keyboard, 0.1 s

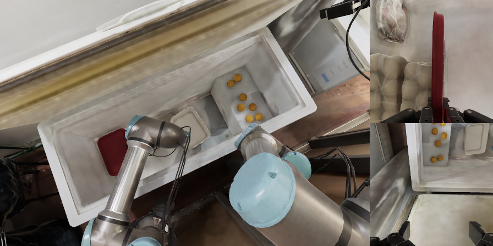R 415 489 417, -21 87 45, -90 1 -44, 88. L -384 1385 98, -90 16 -41, -15 -99 -6, 16. Camera 1551, 0 98 19, 100 0 0

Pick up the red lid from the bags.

L> d7 r20 w2 i1 q1 l1 x16
